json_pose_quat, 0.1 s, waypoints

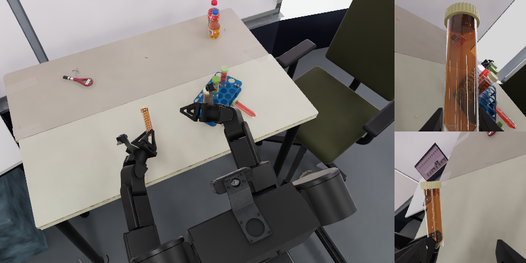R 537 -72 209, 66 70 -26, 32 -59 -74, 53. L 537 79 154, 78 -63 -2, -48 -61 63, 27. Camera -170 208 1205, 51 -23 -83, -42 -91 0
{"right": {"position": [0.537, -0.072, 0.209], "rotation": [0.454, -0.794, 0.026, -0.403], "gripper": 0.053}, "left": {"position": [0.537, 0.079, 0.154], "rotation": [0.441, 0.713, 0.000, 0.545], "gripper": 0.027}}

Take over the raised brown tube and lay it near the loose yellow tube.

{"right": {"position": [0.560, -0.033, 0.210], "rotation": [0.514, -0.777, 0.030, -0.361]}, "left": {"position": [0.536, 0.048, 0.179], "rotation": [0.503, 0.698, 0.080, 0.503], "gripper": 0.012}}
